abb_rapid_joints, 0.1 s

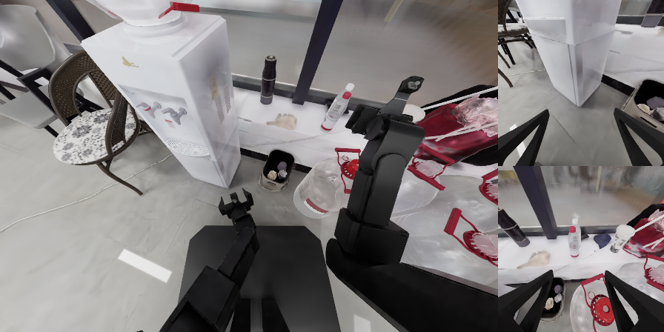R joints -11 5 -10 -118 6 -12 66, 558 -340 684, 83 -37 -42, -40 -91 1, 80. L joints -13 9 -27 73 16 47 18, 423 102 353, 86 36 -35, 39 -92 0, 100. Torso joints 220. Base. Camera 218 24 979, 50 1 -87, 0 -100 0
T_ROB_R: MoveAbsJ [-10.7,5.3,-9.8,-118.5,6.4,-12.0,65.8], vmax, fine, tool0;
T_ROB_R: g_MoveTo 79.6;
T_ROB_L: MoveAbsJ [-12.9,8.6,-27.0,72.5,15.6,47.4,17.7], vmax, fine, tool0;
T_ROB_L: g_MoveTo 99.5;
Set_torso [220.0];
Set_base [0.0,0.0,0.0];

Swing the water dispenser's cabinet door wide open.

T_ROB_R: g_MoveTo 80.0;
Set_base [8.8,4.8,-0.2];
